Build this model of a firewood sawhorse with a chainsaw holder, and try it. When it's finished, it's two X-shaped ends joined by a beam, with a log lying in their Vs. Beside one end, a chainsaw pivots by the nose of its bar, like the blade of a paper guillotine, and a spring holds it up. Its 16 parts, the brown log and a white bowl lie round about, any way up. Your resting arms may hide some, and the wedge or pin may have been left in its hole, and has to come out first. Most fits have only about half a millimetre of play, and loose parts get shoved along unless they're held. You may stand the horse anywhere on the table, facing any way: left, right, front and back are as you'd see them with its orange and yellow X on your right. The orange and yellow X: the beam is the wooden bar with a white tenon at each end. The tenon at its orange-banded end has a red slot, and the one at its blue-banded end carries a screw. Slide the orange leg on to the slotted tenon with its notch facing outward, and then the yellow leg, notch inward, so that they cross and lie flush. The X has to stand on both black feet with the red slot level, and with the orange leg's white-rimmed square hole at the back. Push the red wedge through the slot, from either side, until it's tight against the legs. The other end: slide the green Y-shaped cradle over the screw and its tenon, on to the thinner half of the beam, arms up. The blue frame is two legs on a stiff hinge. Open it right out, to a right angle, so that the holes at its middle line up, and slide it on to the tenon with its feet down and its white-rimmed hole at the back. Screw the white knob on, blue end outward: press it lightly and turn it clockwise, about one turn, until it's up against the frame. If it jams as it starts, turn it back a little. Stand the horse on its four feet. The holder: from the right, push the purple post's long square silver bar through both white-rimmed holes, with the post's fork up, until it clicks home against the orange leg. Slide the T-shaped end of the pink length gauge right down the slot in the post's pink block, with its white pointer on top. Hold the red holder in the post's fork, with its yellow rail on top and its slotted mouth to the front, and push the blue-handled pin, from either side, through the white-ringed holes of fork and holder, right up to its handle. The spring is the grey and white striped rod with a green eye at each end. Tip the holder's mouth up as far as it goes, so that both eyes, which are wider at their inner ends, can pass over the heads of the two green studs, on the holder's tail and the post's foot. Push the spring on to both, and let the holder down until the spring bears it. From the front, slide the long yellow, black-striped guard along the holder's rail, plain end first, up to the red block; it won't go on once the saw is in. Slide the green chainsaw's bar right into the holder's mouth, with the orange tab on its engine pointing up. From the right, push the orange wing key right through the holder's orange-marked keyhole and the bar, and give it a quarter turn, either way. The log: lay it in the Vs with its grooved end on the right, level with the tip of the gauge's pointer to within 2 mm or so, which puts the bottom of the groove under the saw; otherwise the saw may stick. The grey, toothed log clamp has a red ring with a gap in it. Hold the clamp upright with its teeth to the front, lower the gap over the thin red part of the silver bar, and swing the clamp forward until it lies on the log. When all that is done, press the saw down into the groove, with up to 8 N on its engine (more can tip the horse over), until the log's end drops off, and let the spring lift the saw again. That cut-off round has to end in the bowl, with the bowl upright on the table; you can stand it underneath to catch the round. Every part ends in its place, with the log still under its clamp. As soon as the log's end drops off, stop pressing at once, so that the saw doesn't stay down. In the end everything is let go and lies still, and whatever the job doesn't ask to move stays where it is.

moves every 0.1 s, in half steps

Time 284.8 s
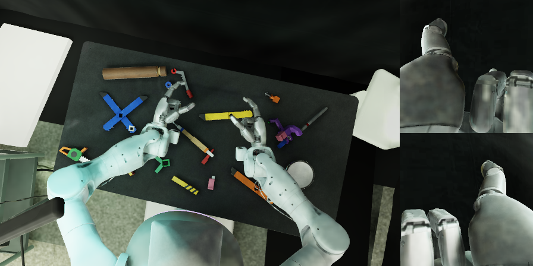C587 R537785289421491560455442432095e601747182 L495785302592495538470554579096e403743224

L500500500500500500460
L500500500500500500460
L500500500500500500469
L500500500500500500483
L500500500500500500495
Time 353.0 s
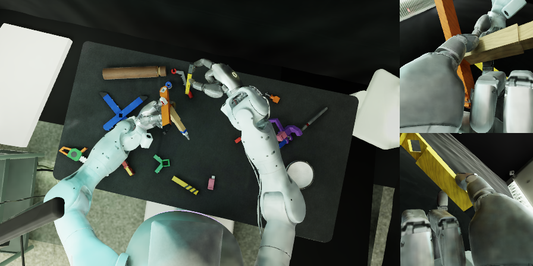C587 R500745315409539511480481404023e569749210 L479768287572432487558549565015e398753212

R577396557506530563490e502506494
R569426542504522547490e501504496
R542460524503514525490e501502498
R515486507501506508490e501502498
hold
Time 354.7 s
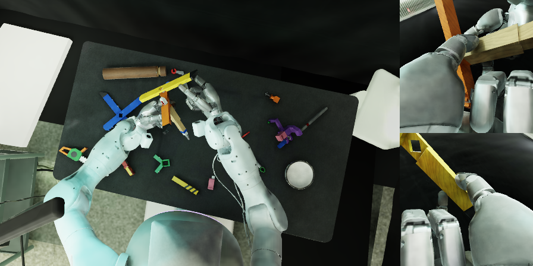C587 R488749307415457532505433426023e559768196 L479768287572432487558549565015e398753212

R476528478481502521490e486518479
R491510492494500508490e495506493
hold
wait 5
R501502498
R504504495
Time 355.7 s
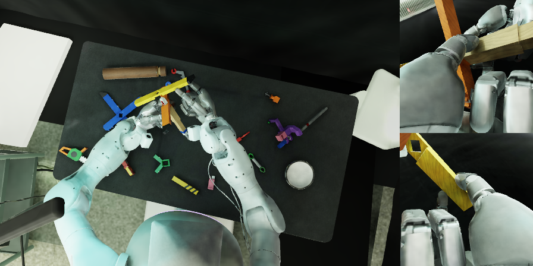C587 R486752305418454535510430429023e558770193 L479768287572432487558549565015e398753212

R504506495498502499490
R505506497
R505508497
R503506497
R503504497
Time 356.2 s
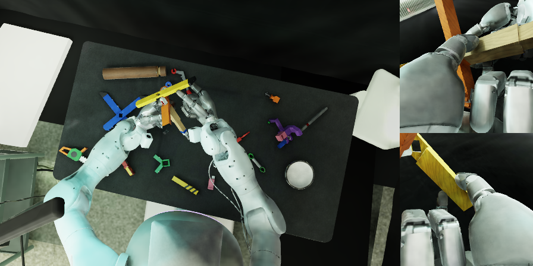C587 R486753303418454535509429430023e559771192 L479768287572432487558549565015e398753212

R505506497
R505506497497500500490
R504506495
R505506497e513498500
R504506498e513496500
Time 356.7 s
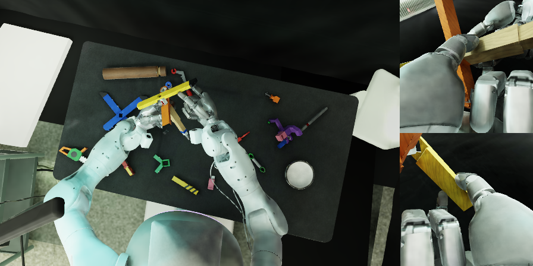C587 R487755302419454536509429431023e560771191 L479768287572432487558549565015e398753212

hold
hold
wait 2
R503502497
R504504495
R504506495
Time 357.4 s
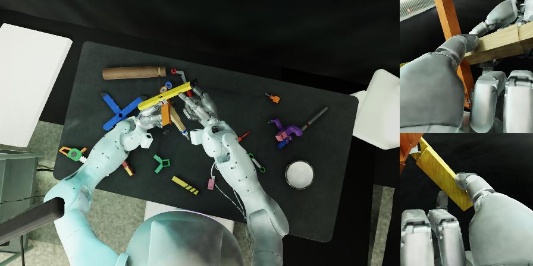C587 R488755302419455536509429431023e561771191 L479768287572432487558549565015e398753212

R504506495
R504506495
R502504494
R502504494502502501490
R504506495
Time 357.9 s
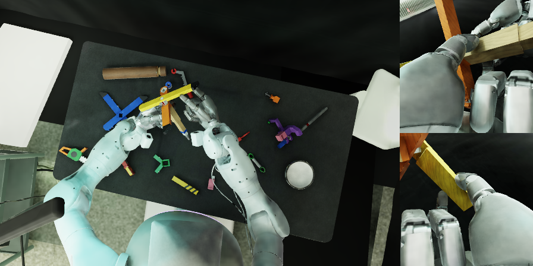C587 R489757300419454536509429430023e562772189 L479768287572432487558549565015e398753212

R503506497
R504504495
R504504495
hold
hold
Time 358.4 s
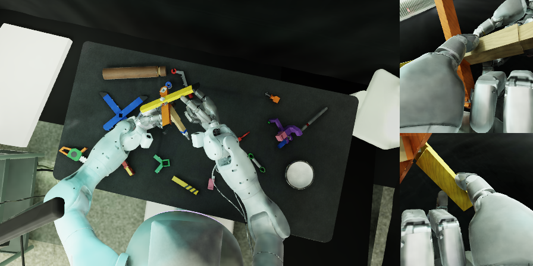C587 R489758299419454537509429430023e562772188 L479768287572432487558549565015e398753212

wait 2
R501502498
R503504497
R502506494
R502506494
R504506495
R504506495
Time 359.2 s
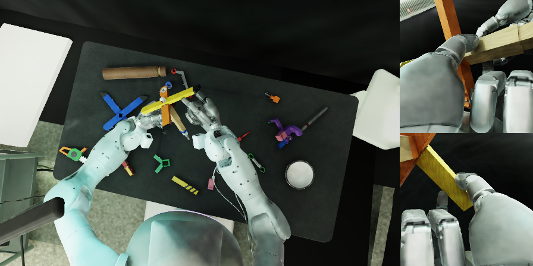C587 R490759298419454536509429430023e563773187 L479768287572432487558549565015e398753212

R504504495
R503504497
R503506497
R504506495
R503502497
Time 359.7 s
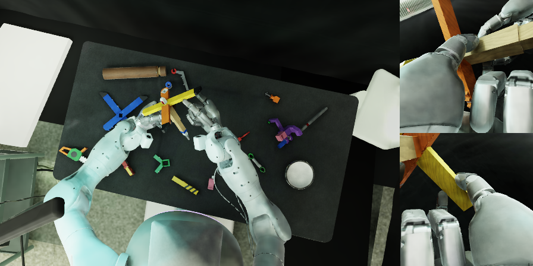C587 R491760297419454536509429430023e564773185 L479768287572432487558549565015e398753212

hold
hold
hold
R500502500501500498520
R500500500501500498520
R500500500500500500514
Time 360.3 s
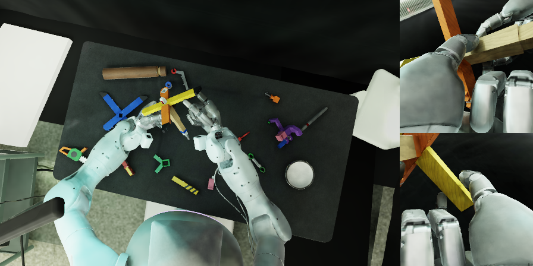C587 R491760297419454536508430430035e564773185 L479768287572432488558549565015e398753212

hold
hold
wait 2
R503504497
R507506495
R508506496
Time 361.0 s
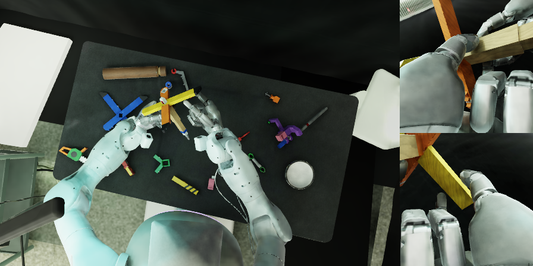C587 R492761296419454536508429430036e564773185 L479768287572432488558549565015e398753212

R508504496
R507504495
R505504497
R507504498
R507504498
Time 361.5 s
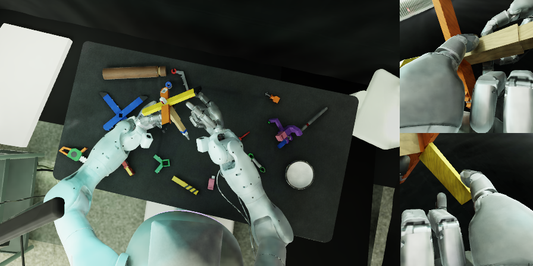C587 R494762295419454536508429430036e566773183 L479768287572432487558549565015e398753212

R505504497
R505502497
R505502497
R505504497
R505504497
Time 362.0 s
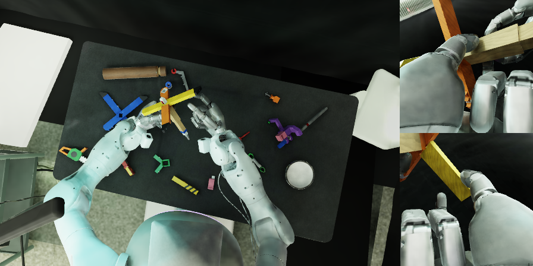C587 R495763295419454536508429430036e567774182 L479768287572432487558549565015e398753212

R505504497
R505504497
R505502497
R504500498500500500492
R502500501500500500492
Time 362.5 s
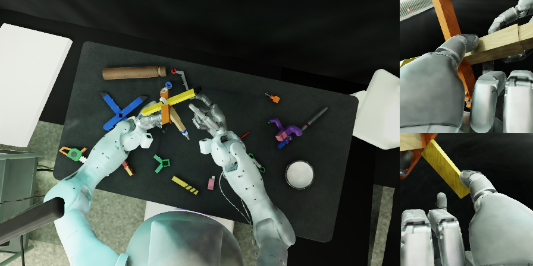C587 R496764294419454536508429430035e567774181 L479768287572432487558549565015e398753212

hold
hold
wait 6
R501504496506498492500e512496502
R508516486519492469500e539480508
R523534475534486442500e574460513
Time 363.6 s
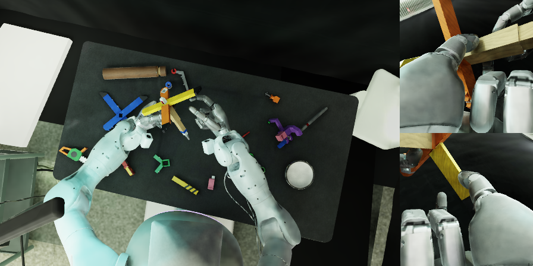C587 R497767292410465528500437422031e574770182 L479768287572432487558549565015e398753212

R547556464540482424500e596440511
R575578455541478417500e606426503
R603590449535474418500e600418493
R618588449524476425500e586420482
R610572455515482443500e563436479
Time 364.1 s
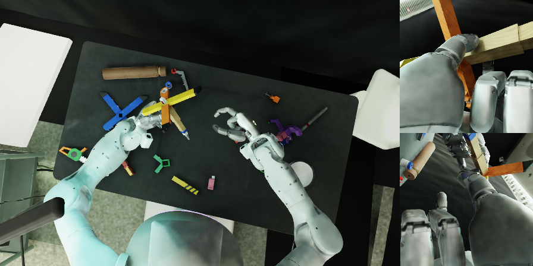C587 R521789278405531505486471405031e597752182 L479768287572432487558549565015e398753212

R573544469506488467500e535460485
R529516490503496487500e512484494
R504502498
hold
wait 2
R498502499500498497500e500498503
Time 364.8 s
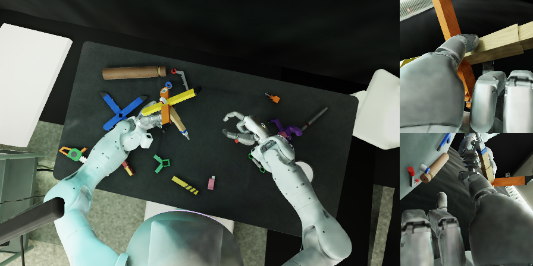C587 R527792276408540502487475404031e602747180 L479768287572432487558549565015e398753212

R493508492505492491500e501494506
R487514487511484480500e501488511
R485520483515478471500e502484517
R486524479519472467500e501478521
R492532475521468461500e501474524
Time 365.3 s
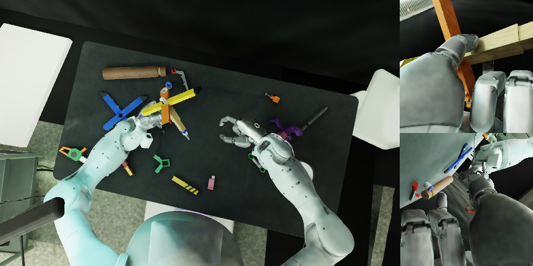C587 R525798271422563492502489401031e602743184 L479768287572432487558549565015e398753212

R497536475523464455500e503470525
R507538475525462453500e503468525
R522538476525460453500e502466522
R532538479523460452500e504464521
R541536484521464455500e502464520
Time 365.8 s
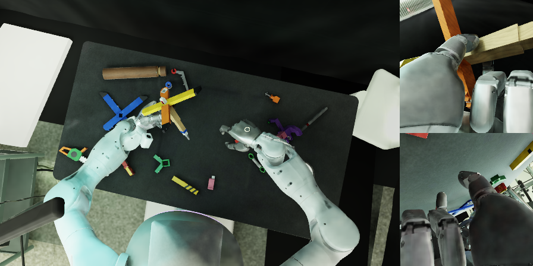C587 R530810265463592488537503407031e603734191 L479768287572432487558549565015e398753212

R546530488518466458500e502468517
R545524492516470461500e502470514
R542516495512476469500e501476511
R534512496509482476500e501482506
R518506499506490487500e500490503
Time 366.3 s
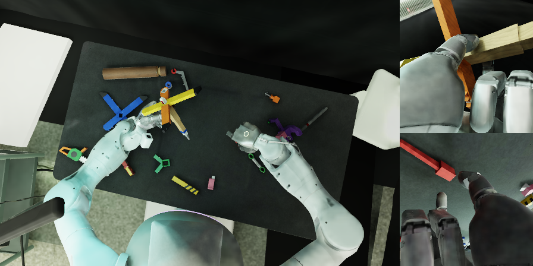C587 R541815263494600495558499419031e603727193 L479768287572432487558549565015e398753212

R507502501e499496502
hold
hold
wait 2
R500504500
R500508500
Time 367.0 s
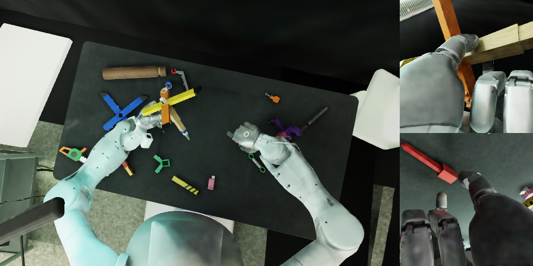C587 R542815263495600495559499419031e603727194 L479768287572432487558549565015e398753212

R501510498
R503508500
R502508501
R500508500
R501506498
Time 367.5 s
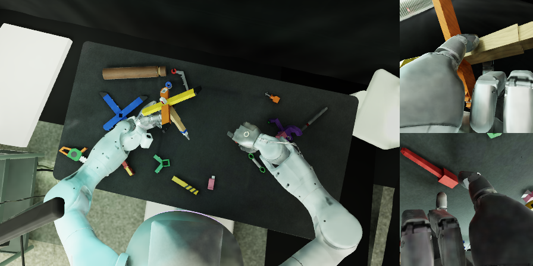C587 R542818263495600495559499419031e602728194 L479768287572432487558549565015e398753212

R500506500499500502493
R500508500499500502493
R500508500
R500506500
R498508499
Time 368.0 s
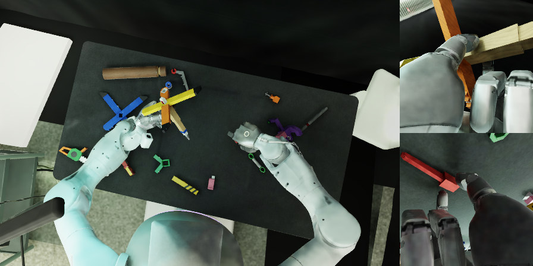C587 R542820263494600495559499419024e602729195 L479768287572432487558549565015e398753212

R498508499
R500508500
R502506501
R500502500501500498478
R500500500501500498478
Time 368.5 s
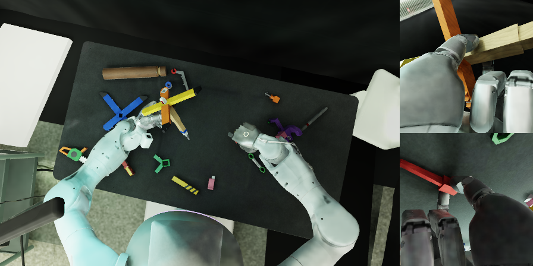C587 R542821263495600495559499419010e601729195 L479768287572432487558549565015e398753212

R501500498500500500493
R501500498500500500493
R500500500500500500493
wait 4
R500488500 L505500497502504504490
R500476500 L509500495504508508490
R502472501 L508500496505508509490
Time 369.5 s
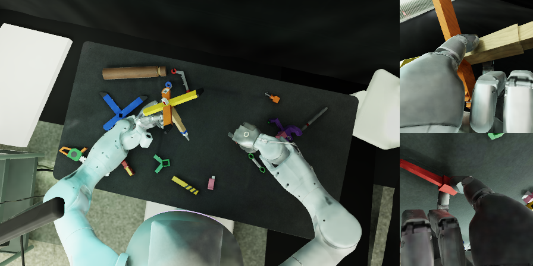C587 R542818263495600495559499419010e602728194 L480768286574434484558550564015e398752212

R502474501 L508500496505506509490
R502472501 L511500496505506509490
R501484498 L518498494510512516490
L523498490512518523490e501490511
L523498490514518524490e501488511
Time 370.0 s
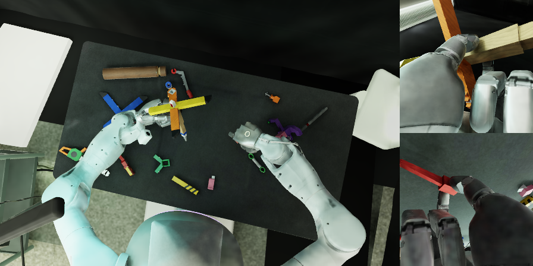C587 R542813263495600495559499419010e604726193 L484768284580447471558553562015e398750215

L523498490514516524490
L523496490512518523490
L523498490512518523490
L526498490514518524490
L524496489514518524490
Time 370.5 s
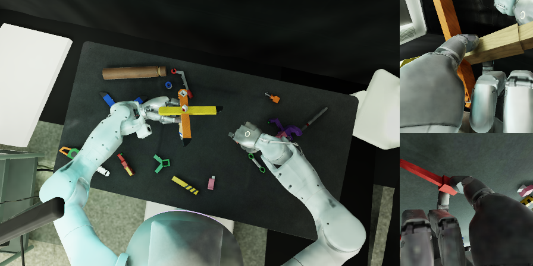C587 R542813263495600495559499419010e604726193 L491768281583474450555559560015e399745220

L523496490514518524490
L523498490514518524490
L526496490514518521490
L526498490512518523490
L524498489514518524490
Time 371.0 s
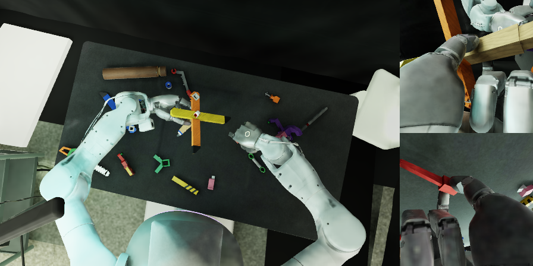C587 R542813263495600495559499419010e604726193 L497768279576497436551563558015e402740226

L524496489514518521490
L515498494507510513490
L514498496507508513490
L516500493510512516490
L516496493508512512490e513474518
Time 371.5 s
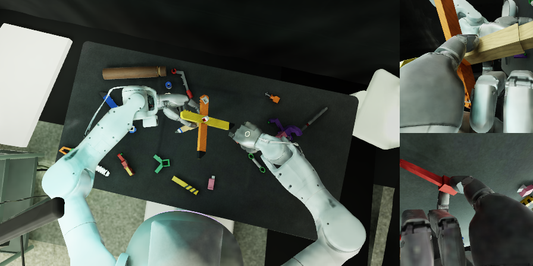C587 R542813263495600495559499419010e604726193 L502767276566518427548565558015e406735230

L515500494507510513490e513472518
Re498490506 L515496497507510513490
Re498490506 L512498494507510513490
R497498503 L511498496507508511490
L511500496505506509490
